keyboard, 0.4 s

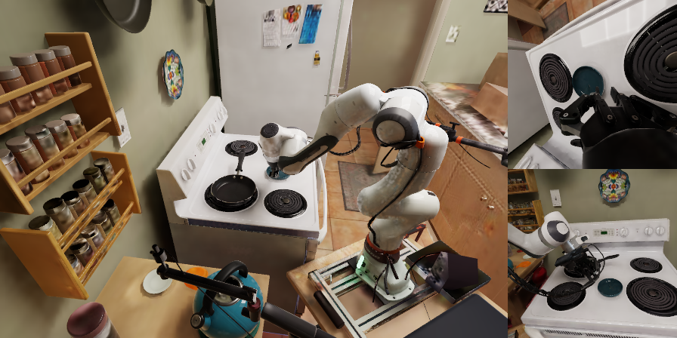R 114 775 1074, 16 88 44, -29 47 -84, 32. Camera 847, 0 58 82, 100 0 0

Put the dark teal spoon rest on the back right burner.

> r1
